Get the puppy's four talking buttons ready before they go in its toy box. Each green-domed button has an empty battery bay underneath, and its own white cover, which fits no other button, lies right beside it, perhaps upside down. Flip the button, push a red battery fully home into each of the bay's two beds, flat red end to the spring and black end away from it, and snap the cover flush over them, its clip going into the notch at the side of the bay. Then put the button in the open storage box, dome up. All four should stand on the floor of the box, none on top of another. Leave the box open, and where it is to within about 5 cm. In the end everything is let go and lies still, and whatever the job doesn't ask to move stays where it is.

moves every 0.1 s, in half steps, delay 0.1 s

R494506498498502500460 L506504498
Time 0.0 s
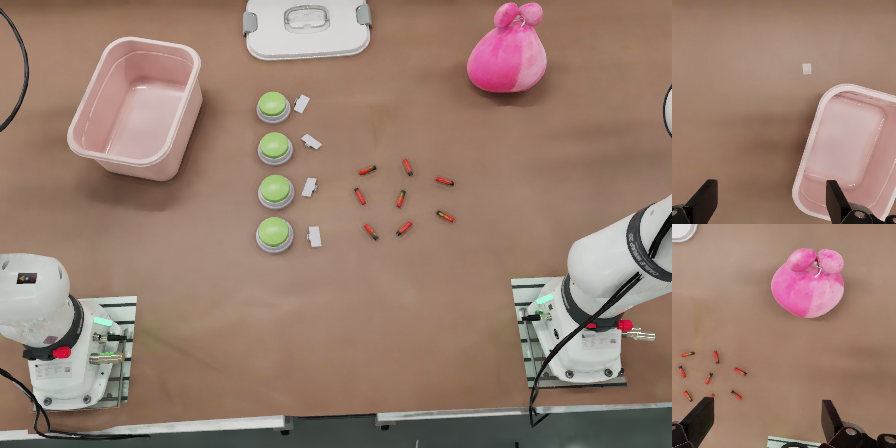C567 R597690449496599489599506514085e620628339 L342697459495600494600505505084e358637345

R490510496498504500460 L512508497
R465536482494516498460 L545528486
R439562469492528496463 L575548478
R406592453490540494478 L616570464504500498500
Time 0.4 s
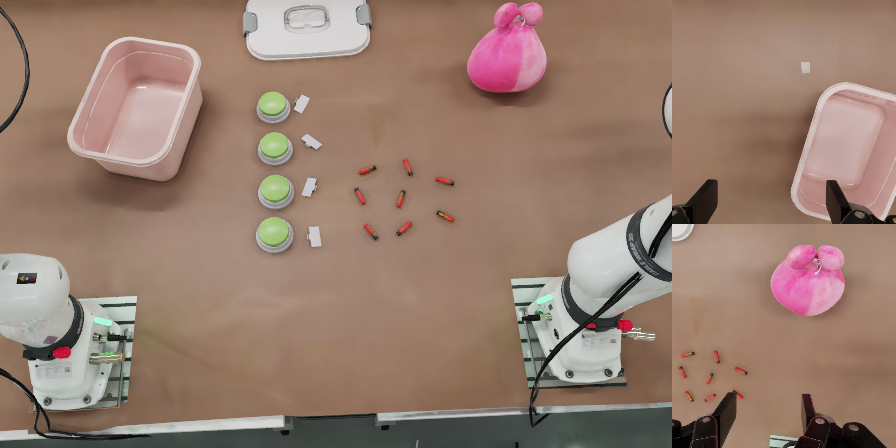C567 R596692448496599487599505510048e620628340 L344699459495600493600505505084e358636345

R387614444490548492489 L641582449
R377624436490554490500 L651588435
R375628432490556490500 L654588427
R377626432492558492500 L650586425506498498500
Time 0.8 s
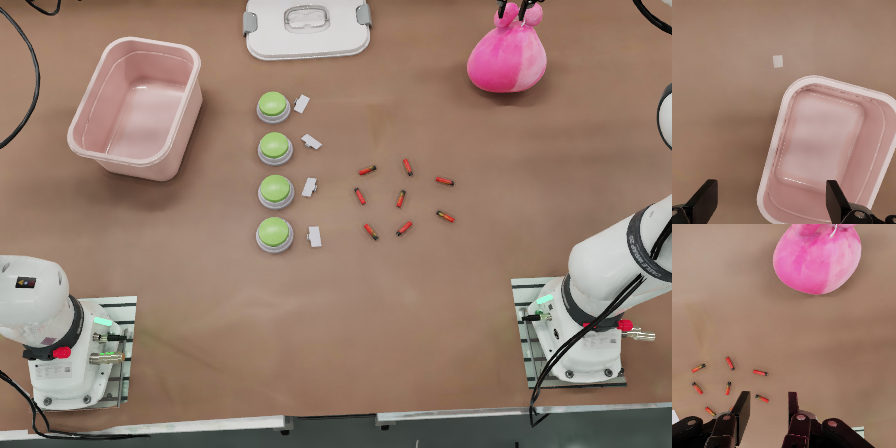C567 R580708440499598483599498487031e617628339 L365712455496600493600505504084e362635341

R379624434494558492500 L646586427506498496500
R383624436496560492500 L644586431506498496500
R383622438498560490500 L641586433506498496500
R381622438502560490500 L641586435506498496500
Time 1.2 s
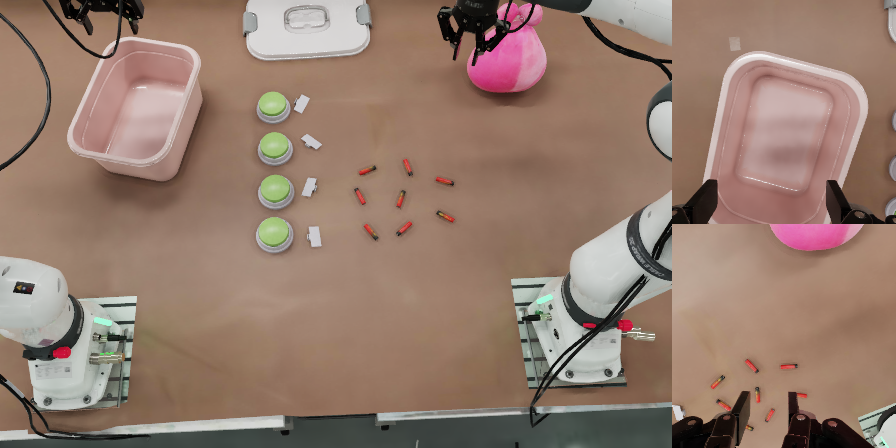C567 R561728431500598480591492459031e614629341 L388727447496600495600504504084e366633337

R379622438506558490500 L643586437504498496500
R379624438510558492500 L645586439504498496500
R381624438512558493500 L645588443504498496500
R383624438516558493500 L647592449504498496500
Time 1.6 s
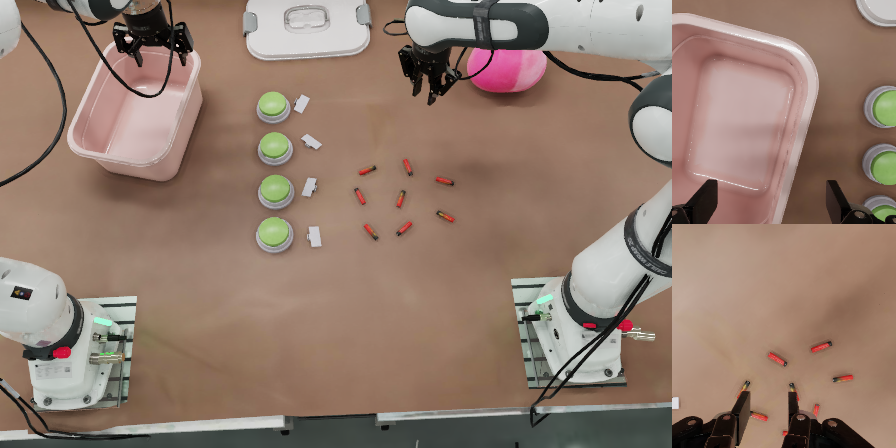C567 R542747421500599483574489434031e608631345 L410741438497600497600503504084e370633336

R387624442518558493500 L646596453
R390622447520556493500 L646598457
R392622449520554493500 L646600461504498498500
R412624460516546497500 L644598465
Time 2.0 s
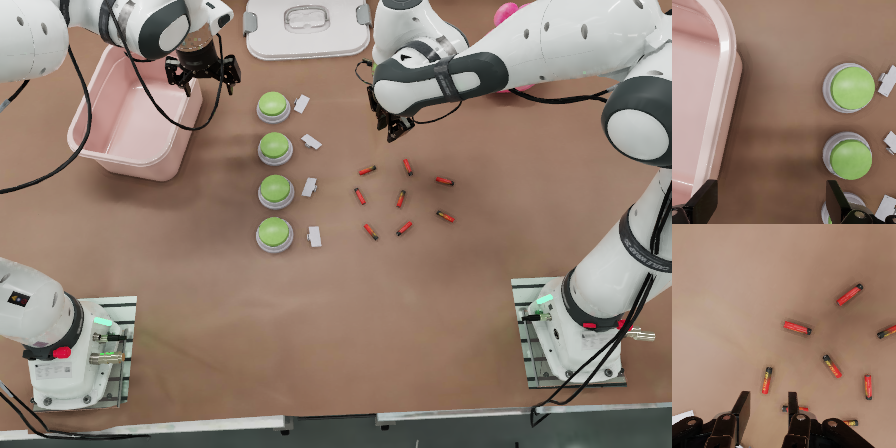C567 R524766411500600492551493414031e600635350 L433755430499600497600501504084e376636340

R427628470514536499500 L644596467
R458604490510524498500 L627600474504500500500
R482576505508514498500 L615604486
R495538516506508498500 L578596500
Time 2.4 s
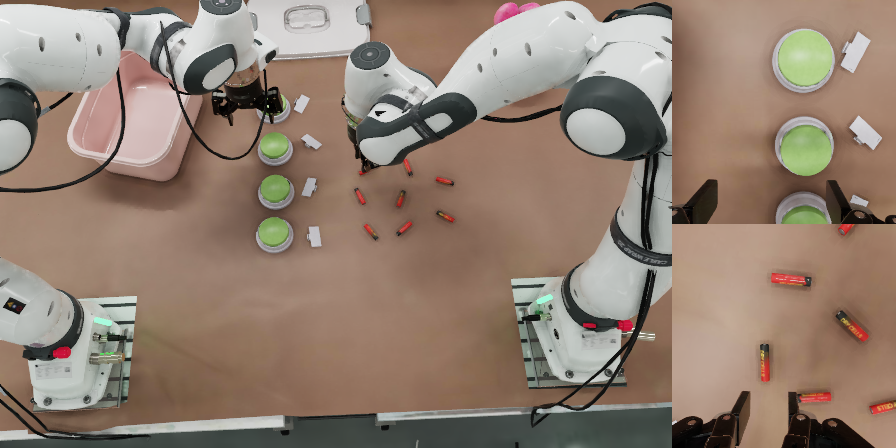C567 R514784404500600497535498407031e590641355 L454770422500600498600500505084e384642347

R497510522506504498500 L548584510
R495494522506502500500 L523552519
R493490518 L509522522
R495492514 L505502520
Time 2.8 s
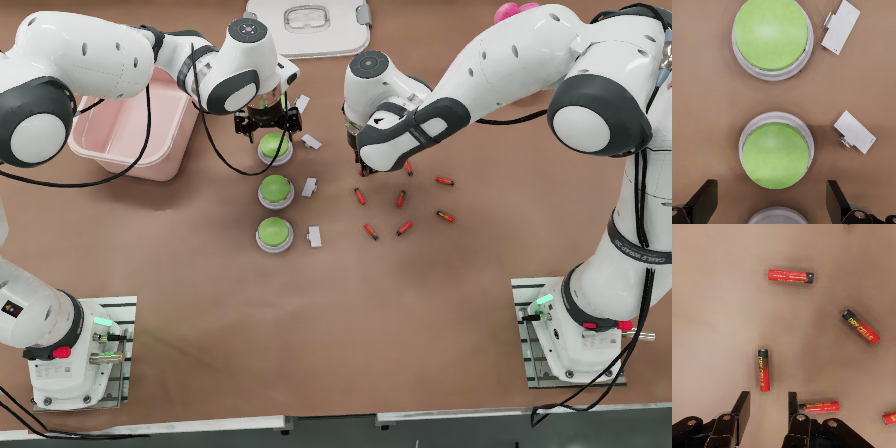C567 R514788405500600498534498406031e588643358 L461783420500600497600500504084e390648354

R495492512 L503490518506500500500
R498494510 L503490514506500500500
R498496506 L501492512
L502494508
